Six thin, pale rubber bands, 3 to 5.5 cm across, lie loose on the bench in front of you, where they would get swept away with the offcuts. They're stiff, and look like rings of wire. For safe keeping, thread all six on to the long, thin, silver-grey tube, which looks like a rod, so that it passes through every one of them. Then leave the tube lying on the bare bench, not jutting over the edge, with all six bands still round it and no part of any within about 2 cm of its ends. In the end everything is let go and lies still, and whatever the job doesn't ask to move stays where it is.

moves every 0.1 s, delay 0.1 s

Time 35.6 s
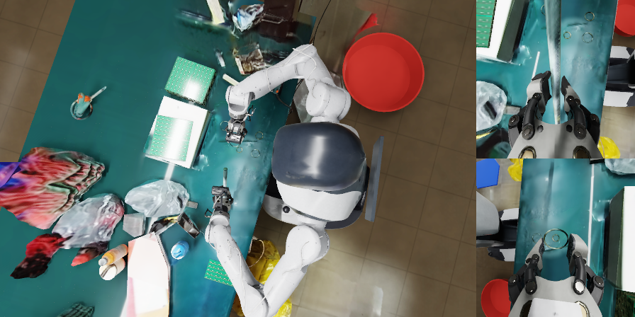C586 R493833293493568427403512520047e566784376 L482838241506567574600499493018e519753142

R481478472491499501500 L496497502
R483478470492499501500 L497496502
R485479470492500501500 L497496502
R491486480495500501500 L497497502
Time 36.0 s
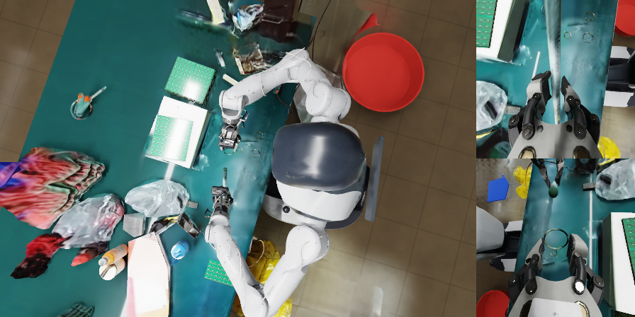C586 R486825282493559419403514519047e559787372 L482838241506567574600499493018e519753142

R495488482496499500500 L498498501
R496487481496500500500e489499497
R496487481496500501500e489498498
R498489485
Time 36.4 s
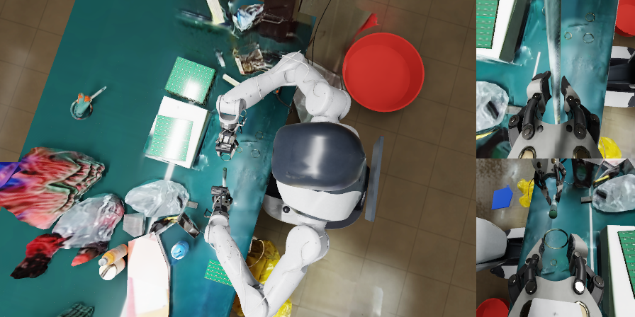C586 R484821275493554416403515518047e555788369 L481838242506567574600500493018e519753142

R498491487498499500500
R499493490
R499495492
R500495493
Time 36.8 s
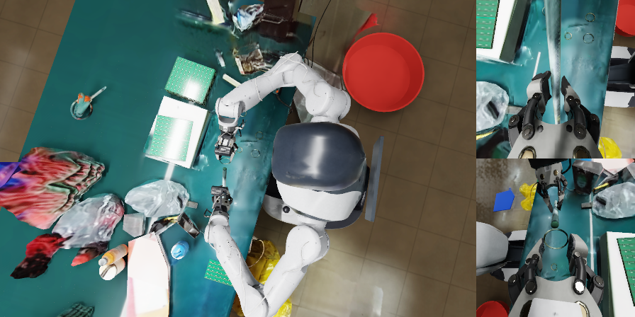C586 R483818272493552415403515517047e553788368 L481838242505567574600500493018e519753142

R500494492498500501500
R500495492
R500495492e495497500
R501495492e494496501
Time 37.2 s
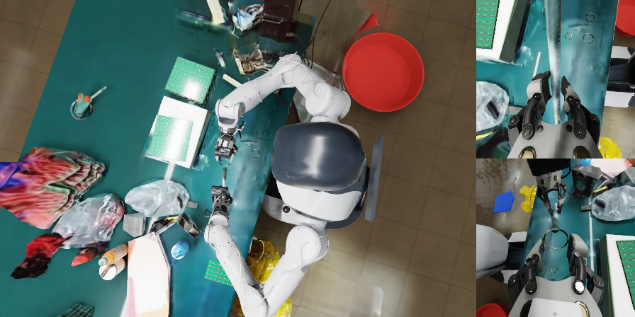C586 R483817269492551414403515518047e553788368 L481838242505567574600500493018e519753142

R501496496
R500498498
hold
hold
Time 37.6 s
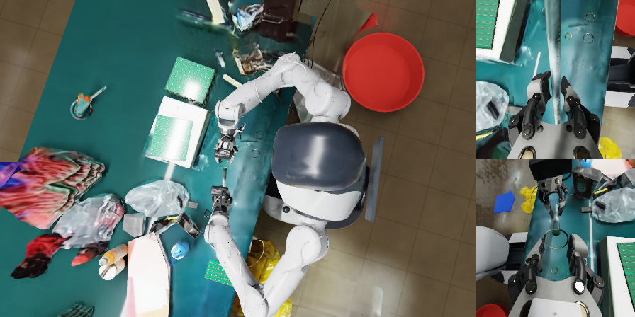C586 R483816268492551414403515517047e551788367 L481838242505567574600500493018e519753142

R499508487
R498516477
R501514479
R501511482
R500511483
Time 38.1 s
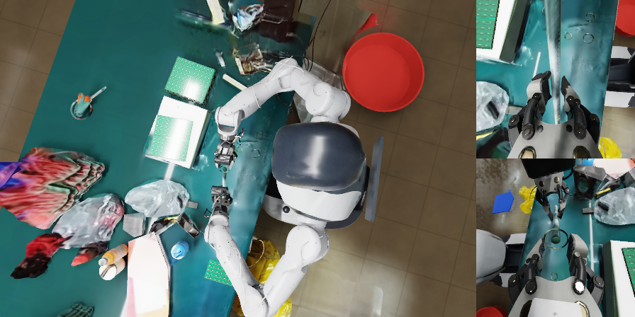C586 R482821262492551414403514517047e550791363 L481838242505567574600500493017e519753142

R501511483
R501509486
R500507488
R501506490
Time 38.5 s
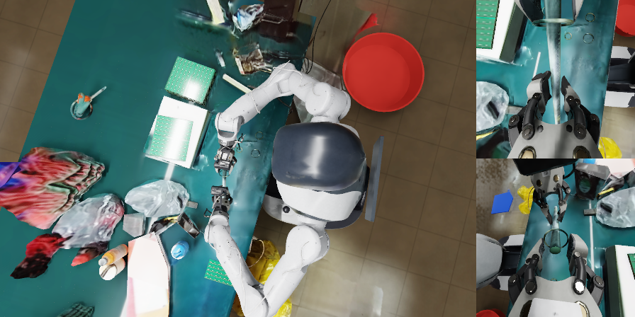C586 R482825257492551414403514517047e549793360 L481838242505567574600500493017e519753142

R501504492
R501504493
R500504493e495499498
R501504493e495498499
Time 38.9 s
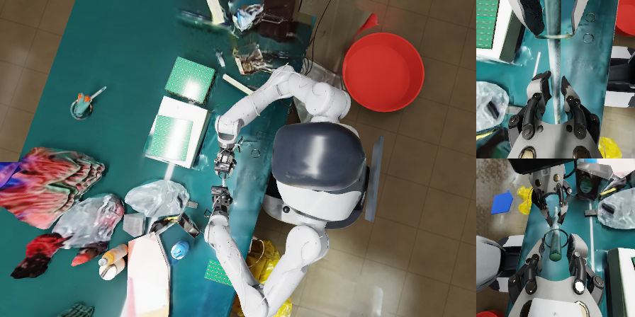C586 R482827254492551414403515517047e548794358 L481838242505567574600500493017e519753142

R500503495
R499502497500500500517
R499500497499500500517
R500499498499500500512
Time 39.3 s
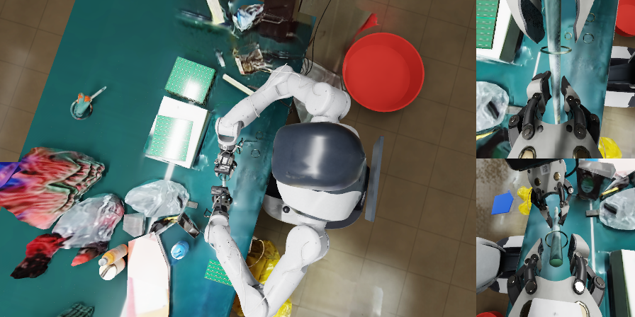C586 R482828253492551414403515517056e547794358 L481838242505567574600500493017e519753142

hold
hold
hold
hold
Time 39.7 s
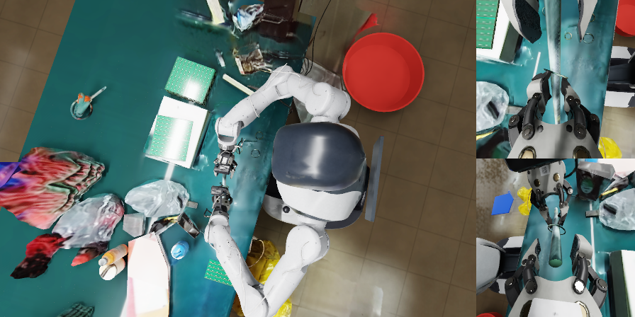C586 R482828253492550414403515517063e547794358 L481838242505567574600500493017e519753142

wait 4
R501498512
R501496523
R499499536502500500500
R500500539504500500500
R499500541504501500500
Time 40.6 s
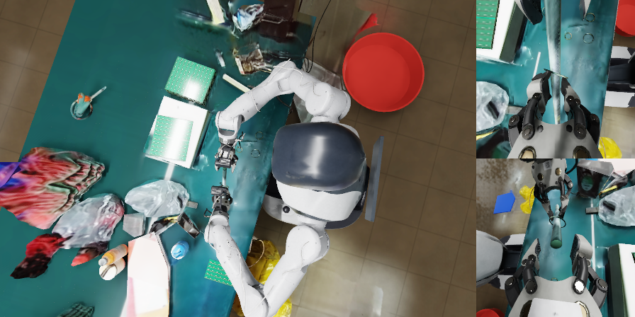C586 R483827261494550414402516516063e550791363 L481838242505567574600500493017e519753142

R498506539508501500500
R497514539512501500500
R497514535513501500500
R497517534514501499500
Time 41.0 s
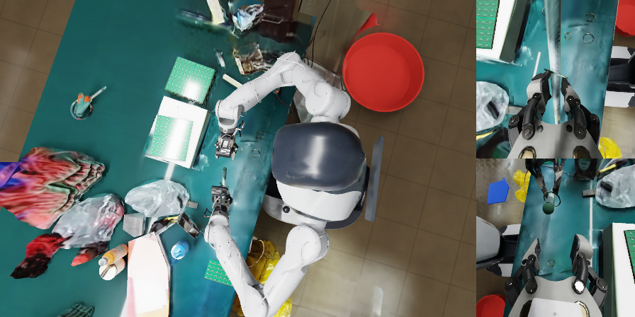C586 R483830276494560421403514518063e552786369 L481838242505567574600500493017e519753142

R497520533516500499500
R497517526513500499500
R496517525512501500500
R496522529514501500500e494490505
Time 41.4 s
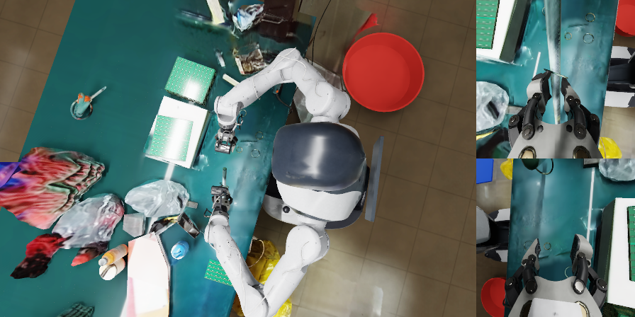C586 R482837286494574433403511520063e551783372 L481838242505567574600500493017e519753142

R497521528514500499500e494491505
R496520529514500499500
R495522529513501499500
R497524528513501499500
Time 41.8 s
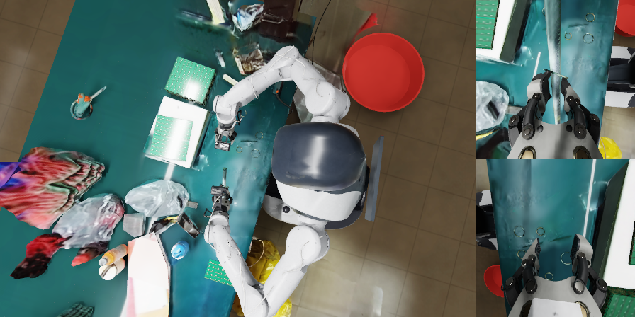C586 R481846297495586449403508522063e549781372 L481838242505567574600500493017e519753142

R497525527513500499500
R497525527512500500500
R497526527512500500500
R499518518508500499500
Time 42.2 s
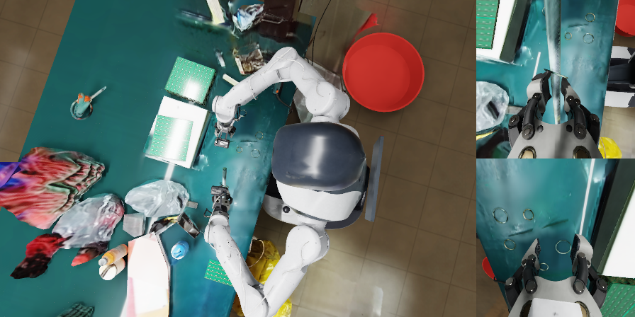C586 R480858310495594467403503523063e548782371 L481838242505567574600500493017e519753142

R499518516507500499500
R497520520508500500500
R499520520507500499500
R500517515506500499500e494497499
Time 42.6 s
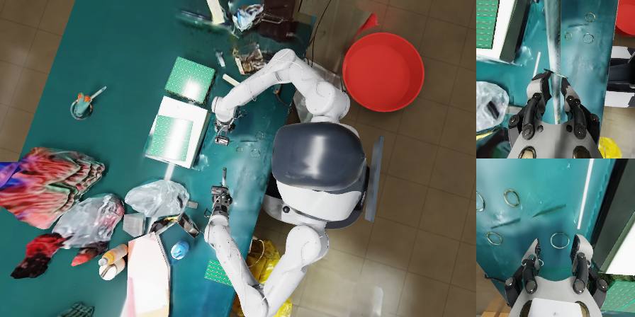C586 R479864316496597475403502523063e547782370 L481838242505567574600500493017e519753142

R500512510504501499500e494496500
R498508510504500500500
R497507509504500500500
R498507507503500500500
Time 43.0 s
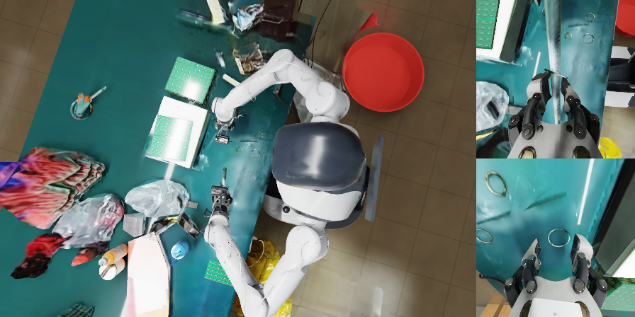C586 R479869320497598481403501524063e546782370 L481838242505567574600500493017e519753142

R498505506
R498505506502501500500
R499505507503501500500
R499505506
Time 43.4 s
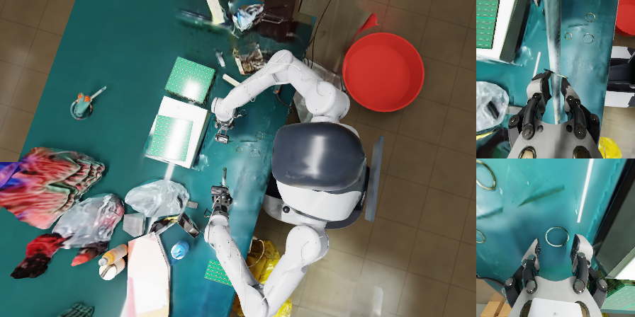C586 R479871322497599484403501524063e545782369 L481838242505567574600500493017e519753142

R500505506502500500500e495495501
R500504504e495495501
R499501504
R498499504
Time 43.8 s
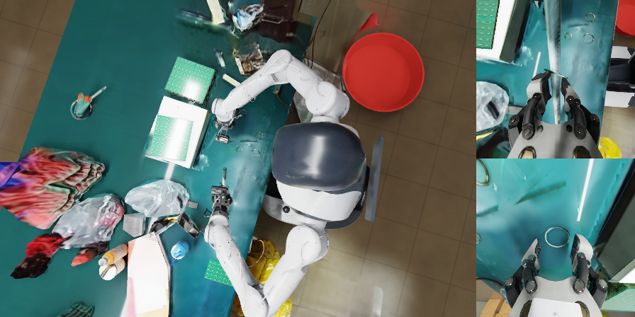C586 R479873323497599486403500523063e544781369 L481838242505567574600500493017e519753142

R499499503
R499499503
R499499503
R499500502
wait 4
R500503501
R500505501
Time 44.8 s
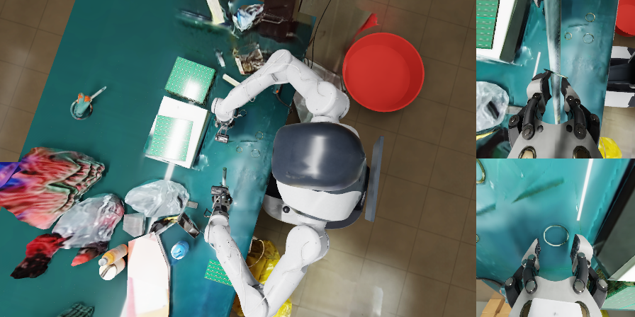C586 R479873324497599486403500524063e544781369 L481838242505567574600500493017e519753142

R501507500
R502508499
R502506499
R502505498
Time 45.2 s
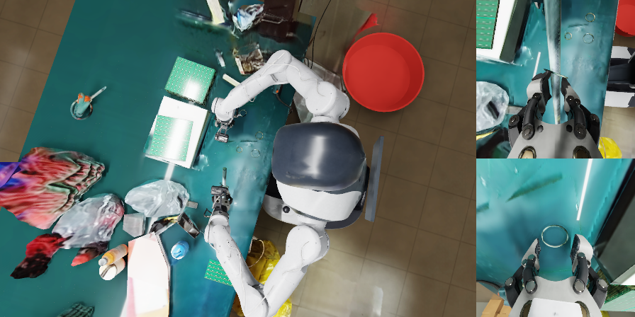C586 R478875325496599486403500525063e544782369 L481838242505567574600500493017e519753142

R501504497
R502504497500499500495
R502502498500499500495
R502501498500500499495e497497500
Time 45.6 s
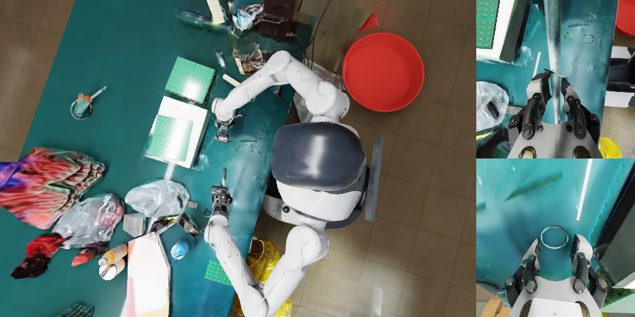C586 R478876325496599487403500524061e544782368 L481838242505567574600500493017e519753142

R501501498500500499495e497497500
R500501499500500500495
R500501499500500500495
R501501499500500500495
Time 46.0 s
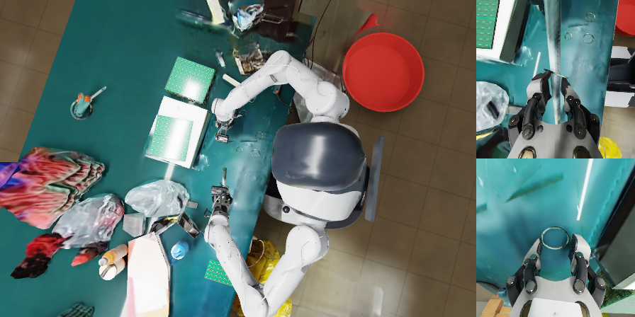C586 R478876324497599487403500524055e543781368 L481838242505567574600500493017e519753142

R502501500500500500495
R502501500500500500495
R502501500500500499495
R501501500500500499495
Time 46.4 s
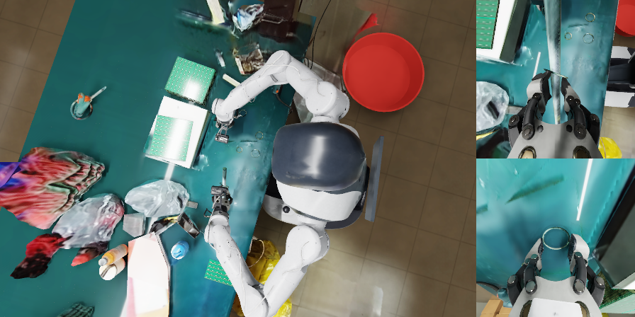C586 R478876324496599486403500524050e543781369 L481838242505567574600500493017e519753142

R501501501501500500495
R501501500501500500508
hold
hold
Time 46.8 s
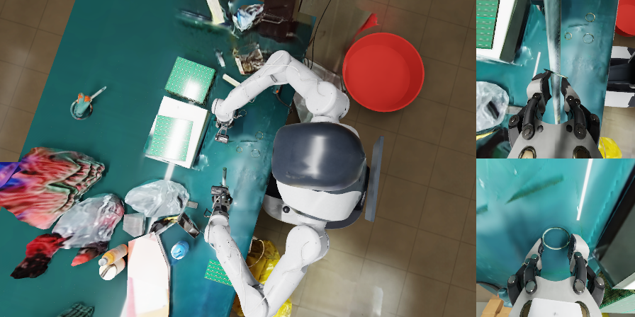C586 R478876324496599487403500524050e543781369 L481838242505567574600500493017e519753142

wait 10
R501490499499500500500
R501480498
R499468487492500501500
R497461476485500502500
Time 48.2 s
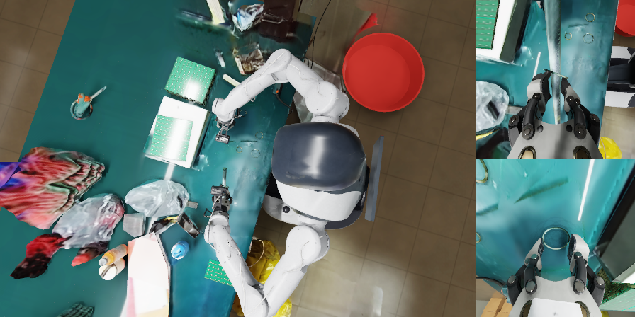C586 R480872322498599484403502524050e544780370 L481838242505567574600500493017e519753142

R498460471482500503500
R499461469482500503500
R501462467481500502500
R502462466481500501500
